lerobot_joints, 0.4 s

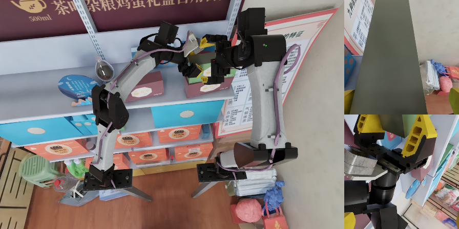R joints -1 80 108 -81 -33 89, 291 -164 638, 53 53 -66, -78 0 -62, 94. L joints -36 127 128 -41 41 29, 401 -174 522, 7 -87 -48, -100 -9 0, 88. Camera -141 -37 1093, 47 -2 -88, -7 -100 -2
{"right_j1.pos": -1.1, "right_j2.pos": 79.6, "right_j3.pos": 108.4, "right_j4.pos": -80.7, "right_j5.pos": -32.8, "right_j6.pos": 89.3, "right_grip.pos": 100, "left_j1.pos": -36.0, "left_j2.pos": 127.0, "left_j3.pos": 127.9, "left_j4.pos": -41.4, "left_j5.pos": 41.5, "left_j6.pos": 29.3, "left_grip.pos": 93}

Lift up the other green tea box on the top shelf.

{"right_j1.pos": -1.1, "right_j2.pos": 79.6, "right_j3.pos": 108.4, "right_j4.pos": -80.7, "right_j5.pos": -32.8, "right_j6.pos": 89.3, "right_grip.pos": 100, "left_j1.pos": -36.0, "left_j2.pos": 128.7, "left_j3.pos": 128.0, "left_j4.pos": -39.9, "left_j5.pos": 39.8, "left_j6.pos": 28.7, "left_grip.pos": 91}
